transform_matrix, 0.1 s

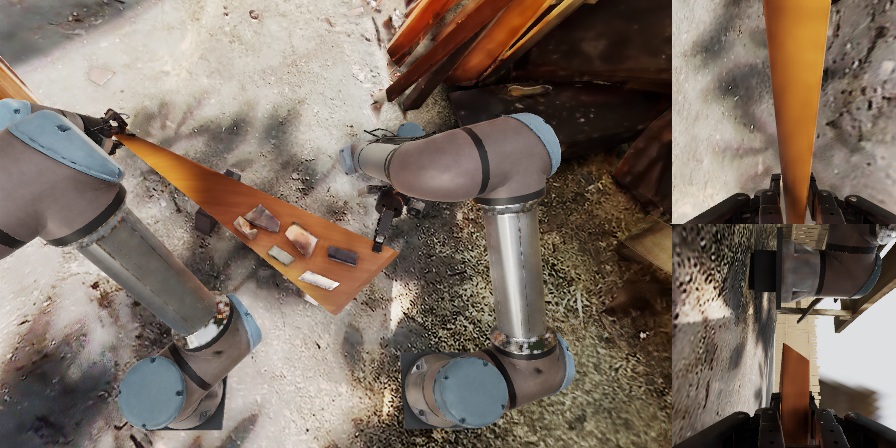R 331 -151 122, -95 32 4, 4 -2 100, 25. L 635 523 141, 44 -26 -86, -72 47 -51, 26. Camera 17 -4 1076, 37 -4 -93, 0 -100 5
right matrix: -0.319 0.037 -0.947 0.331 -0.948 -0.022 0.318 -0.151 -0.009 0.999 0.043 0.122; gripper: 0.025
left matrix: -0.537 -0.721 0.437 0.635 -0.843 0.468 -0.264 0.523 -0.014 -0.510 -0.860 0.141; gripper: 0.026

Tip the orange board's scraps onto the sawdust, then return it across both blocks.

right matrix: -0.320 0.060 -0.946 0.330 -0.948 -0.029 0.318 -0.150 -0.008 0.998 0.066 0.127; gripper: 0.000
left matrix: -0.538 -0.717 0.443 0.635 -0.843 0.467 -0.268 0.523 -0.015 -0.518 -0.856 0.149; gripper: 0.000
